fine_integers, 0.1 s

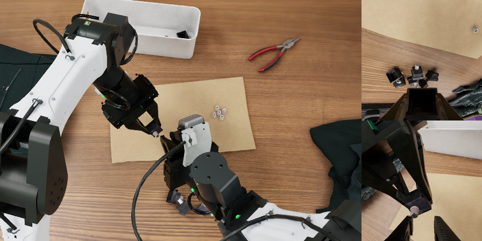R 322 34 138, 77 55 -33, 48 -83 -27, 22. L 359 71 122, -24 -45 -86, 60 -76 23, 25. Camera 6 -7 910, 42 2 -91, 1 -100 -2
32235,3411,13759,-21869,-3705,-14094,2215,35930,7142,12157,25903,8171,-5331,2548

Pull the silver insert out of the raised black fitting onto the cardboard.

33134,3901,13732,-21855,-3445,-14326,2320,37342,7070,12964,25617,8129,-5264,14
